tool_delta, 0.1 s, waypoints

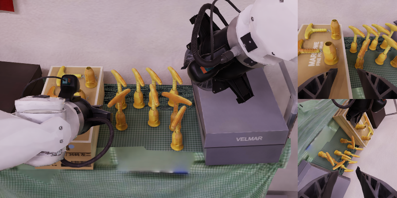R 75 399 472, -39 78 49, -50 -63 60, 35. L -142 582 557, 13 63 77, 99 -5 -13, 40. Camera 728, -1 70 72, 100 2 0

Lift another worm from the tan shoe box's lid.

R500500500500499500501 L522433501512490494500
